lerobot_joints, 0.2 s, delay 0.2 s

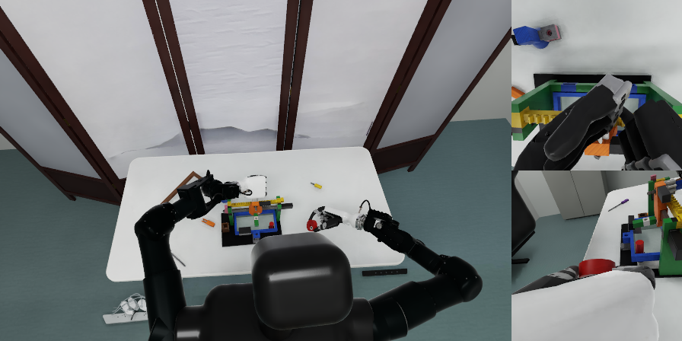R joints 45 -61 18 93 -47 17 9, 360 -179 147, -28 89 -35, 95 20 -24, 42, tips -18 134 188, -13 186 188, -25 143 149, -46 148 144, -68 151 138. L joints -98 16 22 -62 119 13 -22, 501 30 154, 18 7 -98, 6 -100 -6, 15, tips 45 121 189, 45 178 194, 49 130 149, 69 134 140, 89 138 129. Camera -104 41 1182, 57 -2 -82, -4 -100 -1
{"right_j1.pos": 44.6, "right_j2.pos": -61.2, "right_j3.pos": 18.3, "right_j4.pos": 92.6, "right_j5.pos": -46.7, "right_j6.pos": 17.1, "right_j7.pos": 9.5, "right_grip.pos": 44, "right_thumb_x.pos": -18.3, "right_thumb_y.pos": 134.0, "right_thumb_z.pos": 187.7, "right_index_x.pos": -13.0, "right_index_y.pos": 185.6, "right_index_z.pos": 188.3, "right_middle_x.pos": -25.0, "right_middle_y.pos": 142.7, "right_middle_z.pos": 149.1, "right_ring_x.pos": -46.4, "right_ring_y.pos": 147.7, "right_ring_z.pos": 143.6, "right_little_x.pos": -67.7, "right_little_y.pos": 150.6, "right_little_z.pos": 138.1, "left_j1.pos": -97.7, "left_j2.pos": 16.1, "left_j3.pos": 22.4, "left_j4.pos": -62.4, "left_j5.pos": 118.7, "left_j6.pos": 13.2, "left_j7.pos": -21.7, "left_grip.pos": 15, "left_thumb_x.pos": 44.7, "left_thumb_y.pos": 121.3, "left_thumb_z.pos": 188.6, "left_index_x.pos": 45.5, "left_index_y.pos": 178.3, "left_index_z.pos": 194.4, "left_middle_x.pos": 49.4, "left_middle_y.pos": 130.2, "left_middle_z.pos": 148.5, "left_ring_x.pos": 69.3, "left_ring_y.pos": 134.3, "left_ring_z.pos": 140.1, "left_little_x.pos": 89.4, "left_little_y.pos": 137.9, "left_little_z.pos": 129.4}

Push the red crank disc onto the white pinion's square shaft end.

{"right_j1.pos": 41.3, "right_j2.pos": -60.8, "right_j3.pos": 19.1, "right_j4.pos": 99.7, "right_j5.pos": -21.1, "right_j6.pos": 10.7, "right_j7.pos": -2.8, "right_grip.pos": 0, "right_thumb_x.pos": -18.3, "right_thumb_y.pos": 134.0, "right_thumb_z.pos": 187.7, "right_index_x.pos": -13.0, "right_index_y.pos": 185.6, "right_index_z.pos": 188.3, "right_middle_x.pos": -25.0, "right_middle_y.pos": 142.7, "right_middle_z.pos": 149.1, "right_ring_x.pos": -46.4, "right_ring_y.pos": 147.7, "right_ring_z.pos": 143.6, "right_little_x.pos": -67.7, "right_little_y.pos": 150.6, "right_little_z.pos": 138.1, "left_j1.pos": -97.7, "left_j2.pos": 16.1, "left_j3.pos": 22.4, "left_j4.pos": -62.4, "left_j5.pos": 118.7, "left_j6.pos": 13.2, "left_j7.pos": -21.7, "left_grip.pos": 0, "left_thumb_x.pos": 44.6, "left_thumb_y.pos": 121.1, "left_thumb_z.pos": 188.7, "left_index_x.pos": 45.5, "left_index_y.pos": 178.0, "left_index_z.pos": 194.4, "left_middle_x.pos": 49.3, "left_middle_y.pos": 130.2, "left_middle_z.pos": 148.4, "left_ring_x.pos": 69.3, "left_ring_y.pos": 134.3, "left_ring_z.pos": 140.1, "left_little_x.pos": 89.4, "left_little_y.pos": 137.9, "left_little_z.pos": 129.4}
